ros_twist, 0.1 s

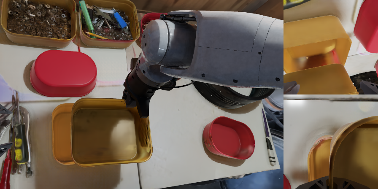R 314 -21 158, -13 0 -99, -99 3 13, 2. L 252 242 180, 19 -75 -63, 97 4 25, 56. Camera 152 203 720, 28 -42 -86, -12 -91 41

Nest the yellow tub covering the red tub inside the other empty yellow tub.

right_twist: {linear: {x: 0.014, y: 0.088, z: -0.014}, angular: {x: 0.00, y: 0.00, z: 0.00}}
right_gripper: {position: 0.000}
left_twist: {linear: {x: 0.000, y: 0.000, z: 0.000}, angular: {x: 0.00, y: 0.00, z: 0.00}}
left_gripper: {position: 0.056}
